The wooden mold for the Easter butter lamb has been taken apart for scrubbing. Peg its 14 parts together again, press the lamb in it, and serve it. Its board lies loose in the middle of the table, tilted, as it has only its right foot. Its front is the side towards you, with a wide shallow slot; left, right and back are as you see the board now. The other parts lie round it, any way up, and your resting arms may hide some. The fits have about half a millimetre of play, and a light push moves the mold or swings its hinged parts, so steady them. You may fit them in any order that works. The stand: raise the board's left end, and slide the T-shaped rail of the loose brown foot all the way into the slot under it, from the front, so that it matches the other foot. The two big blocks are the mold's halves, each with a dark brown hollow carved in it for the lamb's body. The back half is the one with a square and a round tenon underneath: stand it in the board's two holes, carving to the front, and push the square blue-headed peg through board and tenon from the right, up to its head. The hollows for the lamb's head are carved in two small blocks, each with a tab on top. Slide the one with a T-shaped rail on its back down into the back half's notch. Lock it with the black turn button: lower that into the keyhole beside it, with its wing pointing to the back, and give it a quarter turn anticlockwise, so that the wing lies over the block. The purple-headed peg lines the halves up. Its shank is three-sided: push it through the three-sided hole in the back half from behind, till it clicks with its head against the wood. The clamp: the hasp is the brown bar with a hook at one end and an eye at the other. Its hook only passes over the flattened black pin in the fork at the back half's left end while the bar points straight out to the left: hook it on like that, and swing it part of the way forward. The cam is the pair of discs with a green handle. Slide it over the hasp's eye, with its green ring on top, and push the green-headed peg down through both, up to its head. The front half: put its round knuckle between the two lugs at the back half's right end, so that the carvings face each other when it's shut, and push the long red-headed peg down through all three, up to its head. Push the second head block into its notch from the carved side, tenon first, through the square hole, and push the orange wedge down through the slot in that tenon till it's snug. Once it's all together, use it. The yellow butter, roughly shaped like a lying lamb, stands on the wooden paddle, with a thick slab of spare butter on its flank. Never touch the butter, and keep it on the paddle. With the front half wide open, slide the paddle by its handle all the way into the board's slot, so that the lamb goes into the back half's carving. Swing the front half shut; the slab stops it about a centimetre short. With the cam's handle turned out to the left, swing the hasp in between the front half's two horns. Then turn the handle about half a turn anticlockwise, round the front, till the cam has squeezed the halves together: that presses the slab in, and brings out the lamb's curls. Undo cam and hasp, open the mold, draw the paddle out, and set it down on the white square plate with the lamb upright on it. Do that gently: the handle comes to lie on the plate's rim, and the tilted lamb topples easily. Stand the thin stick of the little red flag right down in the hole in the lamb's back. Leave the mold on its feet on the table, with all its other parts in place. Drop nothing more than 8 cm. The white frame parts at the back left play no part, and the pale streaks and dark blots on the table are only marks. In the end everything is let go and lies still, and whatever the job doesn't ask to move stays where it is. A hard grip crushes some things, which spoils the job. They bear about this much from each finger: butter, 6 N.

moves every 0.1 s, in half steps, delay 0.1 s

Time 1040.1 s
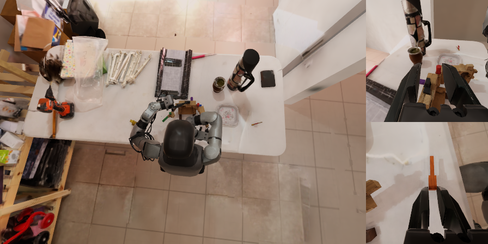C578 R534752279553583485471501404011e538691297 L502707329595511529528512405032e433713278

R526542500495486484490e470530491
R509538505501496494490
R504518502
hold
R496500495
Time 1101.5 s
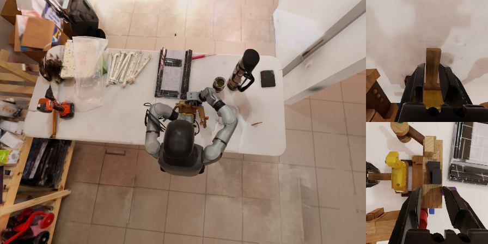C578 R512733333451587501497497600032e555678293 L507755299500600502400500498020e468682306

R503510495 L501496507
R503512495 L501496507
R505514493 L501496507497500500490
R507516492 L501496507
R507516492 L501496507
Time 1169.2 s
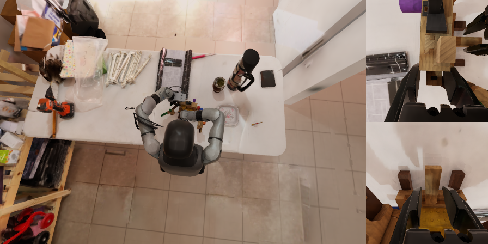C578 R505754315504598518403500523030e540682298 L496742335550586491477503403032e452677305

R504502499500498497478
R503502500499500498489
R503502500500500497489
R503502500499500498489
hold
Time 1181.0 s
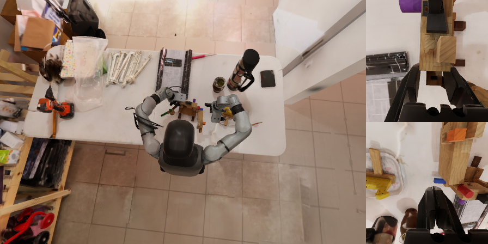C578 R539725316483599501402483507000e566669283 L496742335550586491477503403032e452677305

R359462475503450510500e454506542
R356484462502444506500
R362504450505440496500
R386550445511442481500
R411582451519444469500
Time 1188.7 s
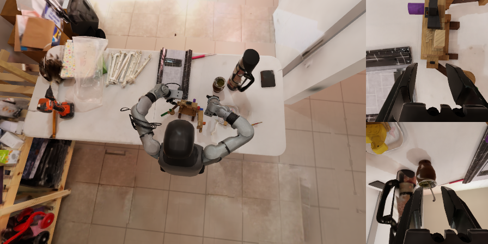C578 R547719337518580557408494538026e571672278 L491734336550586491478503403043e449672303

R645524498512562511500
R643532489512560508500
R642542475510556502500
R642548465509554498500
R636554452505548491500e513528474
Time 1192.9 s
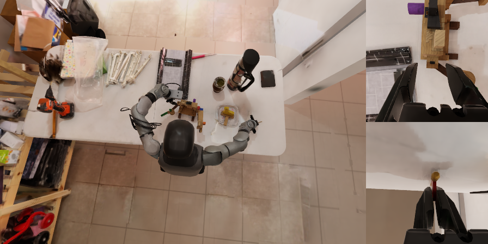C578 R630759305572565525467500595004e572698268 L491734336550586491478503403043e449672303

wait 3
R497466500
R493430498
R459440516511510517497
R421476539525518537497
R407502544534530552497
R414502536535540556497
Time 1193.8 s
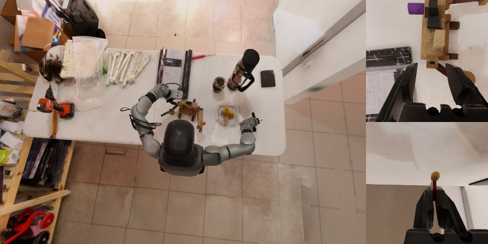C578 R626749306569568525473493596004e577687264 L491734336550586491478503403043e449672303

R419496527534546558497
R424490520533550556497
R430480518533552556497
R434476514531554554497
R440466521532556552497
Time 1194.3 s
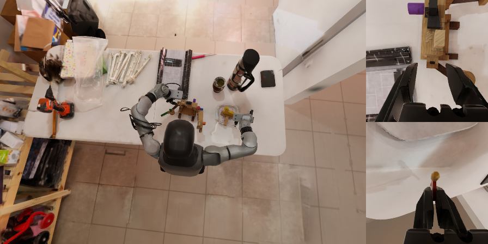C578 R608748310544587522522466592004e578682262 L491734336550586491478503403043e449672303

R440462528532558549497
R442462534530558550497
R445458540532556552497
R444462543530556553497e498514507
R447466543527554555497e498520510
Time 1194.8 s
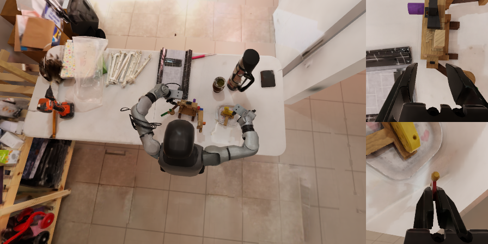C578 R597741314521594525571468563004e578680262 L491734336550586491478503403043e449672303

R453468543527552558497
R456468541523550561497
R458474537523540556497
R465478533519534549497
R478482523514518530497
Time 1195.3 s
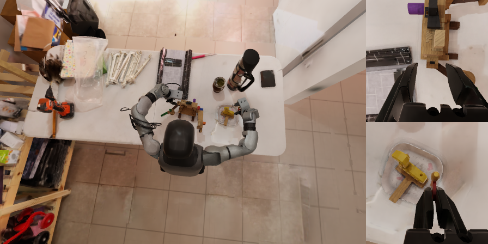C578 R589738320496594535595493530004e577684264 L491734336550586491478503403043e449672303

R487488516509508514497
R490486513507500505497
R493490511505498503497
R493490511505498503497
R494490512507498502497
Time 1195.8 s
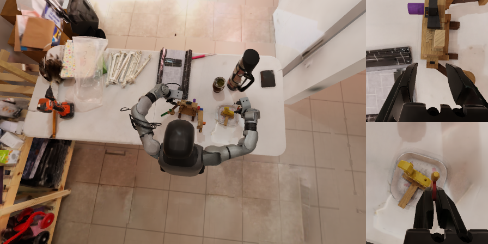C578 R587737322488592538598504520004e577685265 L491734336550586491478503403043e449672303

R494490512506498501497
R496494508
R497498503
hold
hold
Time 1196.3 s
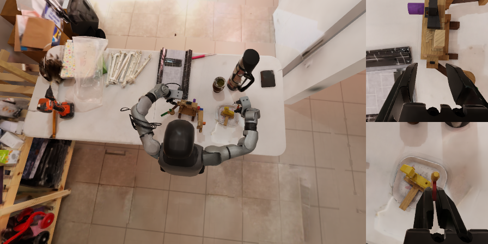C578 R586735323487590541598504521004e577685265 L491734336550586491478503403043e449672303

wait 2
R494508499499502506497
R490516500502502512497
R493520501503504513497
R496520501503504510497
R496510501502502506497
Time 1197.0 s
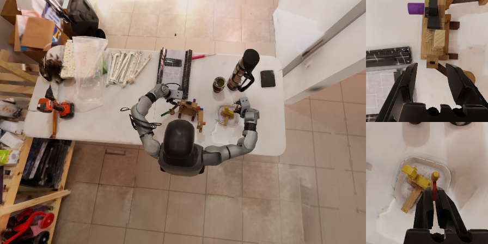C578 R585738323483589542598509520004e577686265 L491734336550586491478503403043e449672303

R498504501
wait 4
R500504500
R500506500500500503497
R499508498
R502510496
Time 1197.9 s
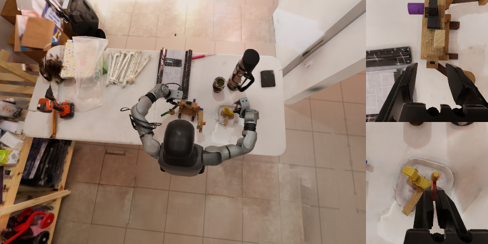C578 R584739324481588543597511520004e577687265 L491734336550586491478503403043e449672303

R499508496
R499510496
R499508496
R499506498
R500508497
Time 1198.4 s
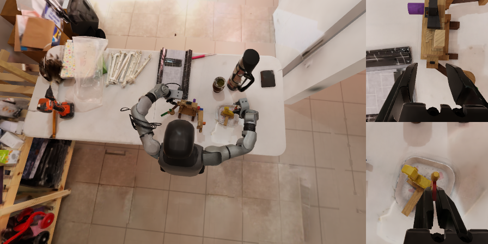C578 R584741323480588542597512520004e577688265 L491734336550586491478503403043e449672303

R499506498
R500504497
hold
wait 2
R500504497
R500506497
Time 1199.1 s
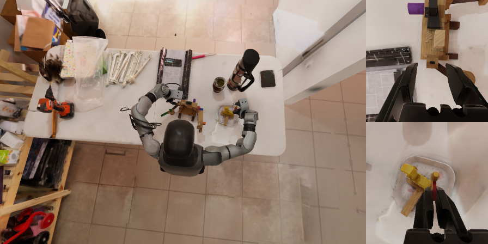C578 R584741323481589542597512520004e577689265 L491734336550586491478503403043e449672303

R499506498
R497506500
R499508498
R497506500
R497506500
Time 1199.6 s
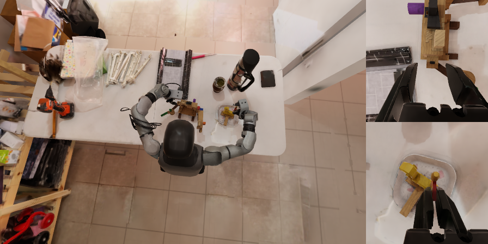C578 R584743323481589542597512520004e577689264 L491734336550586491478503403043e449672303

R499506498
R499506498
R497506500
R497506500
R497506500
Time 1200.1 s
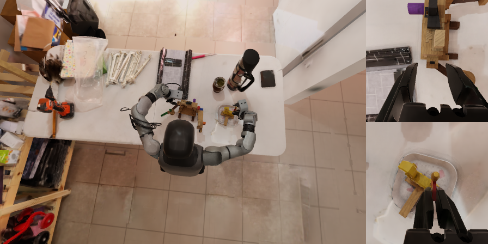C578 R584744322481589542597512520004e577690264 L491734336550586491478503403043e449672303

hold
hold
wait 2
R500500500500500500523
R500500500500500500523
R500500500500500500516
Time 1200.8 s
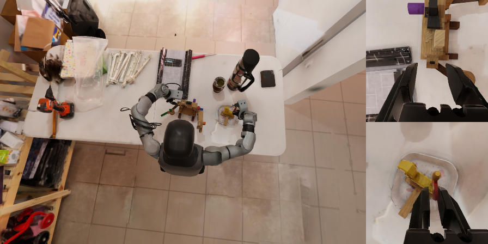C578 R584745322481589542597512520017e577690264 L491734336550586491478503403043e449672303

hold
hold
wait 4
R506472485
R514442470
R514428466
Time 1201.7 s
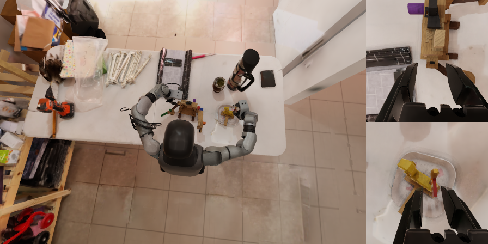C578 R585742320482589542598511519026e577689263 L491734336550586491478503403043e449672303

R507428471
R500456484
R496478495
R496494501
hold
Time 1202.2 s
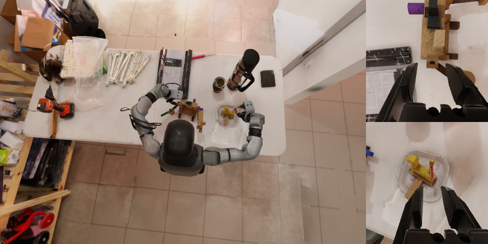C578 R587732316481589542597512520026e579681257 L491734336550586491478503403043e449672303

hold
hold
hold
hold
hold
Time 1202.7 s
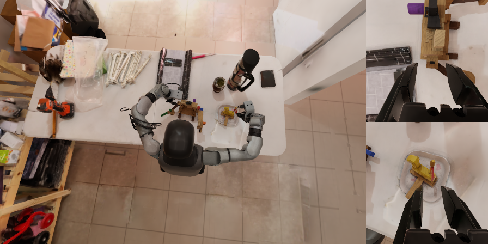C578 R587732316481589542597512520026e579681257 L491734336550586491478503403043e449672303

hold
hold
hold
hold
hold
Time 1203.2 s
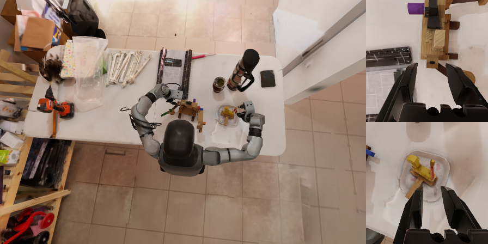C578 R587732316481589542597512520026e579681257 L491734336550586491478503403043e449672303

hold
hold
hold
hold
hold
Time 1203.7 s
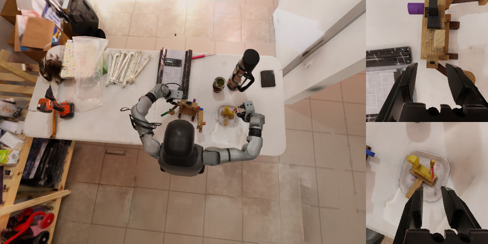C578 R587732316481589542597512520026e579681257 L491734336550586491478503403043e449672303

done
